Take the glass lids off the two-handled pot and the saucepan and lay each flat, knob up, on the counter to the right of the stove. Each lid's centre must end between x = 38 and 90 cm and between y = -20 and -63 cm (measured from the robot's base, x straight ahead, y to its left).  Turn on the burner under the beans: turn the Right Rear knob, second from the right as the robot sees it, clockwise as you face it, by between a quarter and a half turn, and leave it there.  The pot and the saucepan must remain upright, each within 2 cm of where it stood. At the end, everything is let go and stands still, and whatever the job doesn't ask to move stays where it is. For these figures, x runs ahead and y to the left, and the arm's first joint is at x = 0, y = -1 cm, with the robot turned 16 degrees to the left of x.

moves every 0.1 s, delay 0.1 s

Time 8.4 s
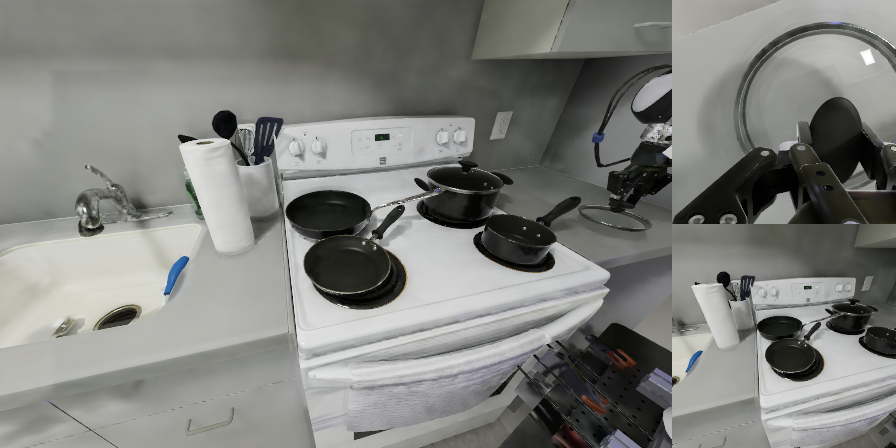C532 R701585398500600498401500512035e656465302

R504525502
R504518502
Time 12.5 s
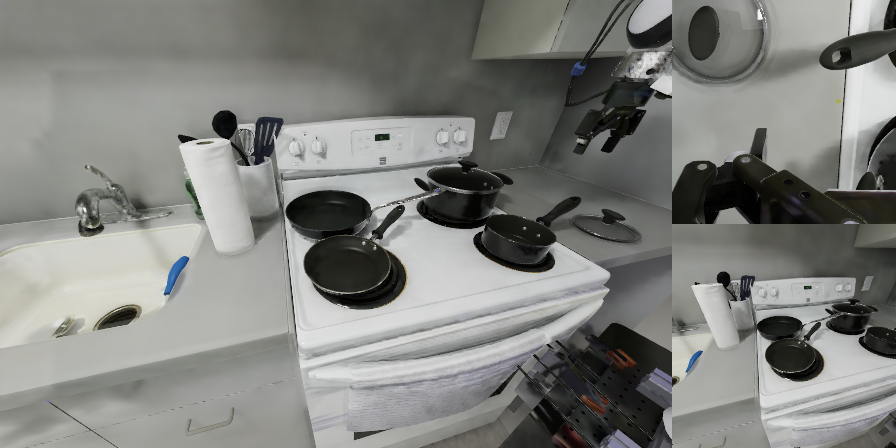C532 R662549408498600503402498478088e654462288

R421497531497489497500
R421499536497489498500
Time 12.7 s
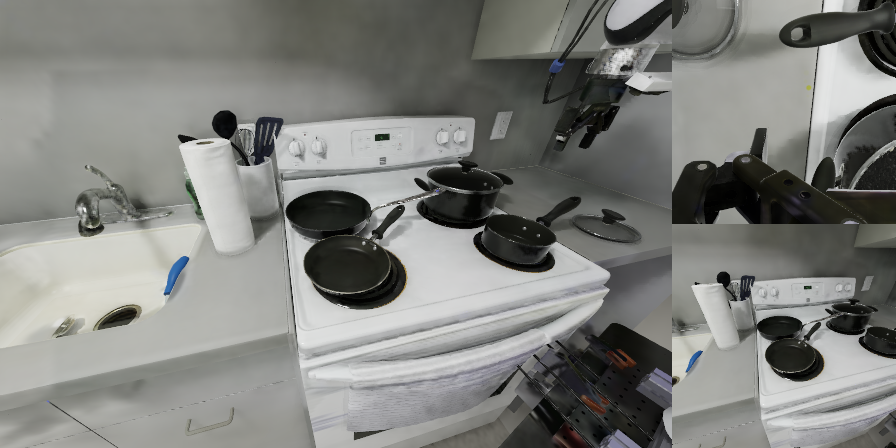C532 R650547412498600503404499471088e652462291

R421501541496489498500
R422502545496489498500
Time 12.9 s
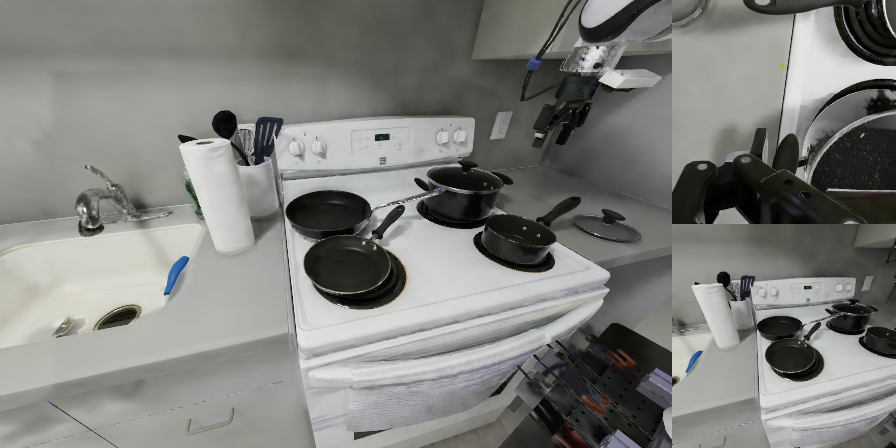C532 R637546417498600503407500465088e648463295

R424503549496489498500
R426504552497489498500
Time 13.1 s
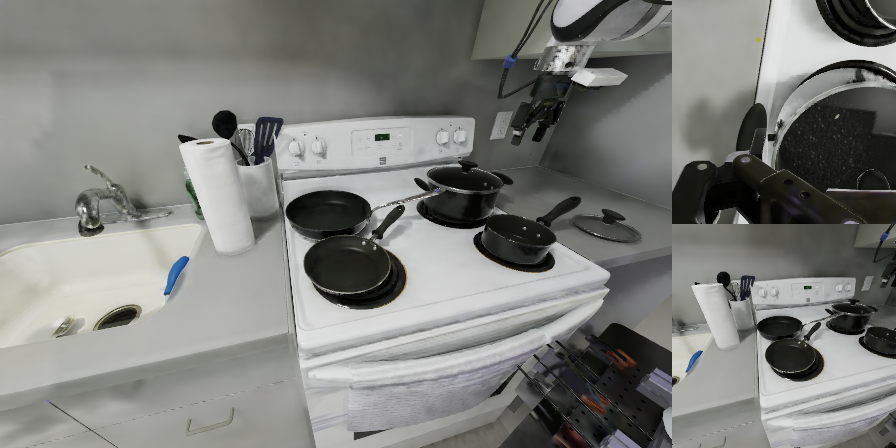C532 R626545422498600503409500459088e644465302

R435505550497489498500
R443506546497490498500
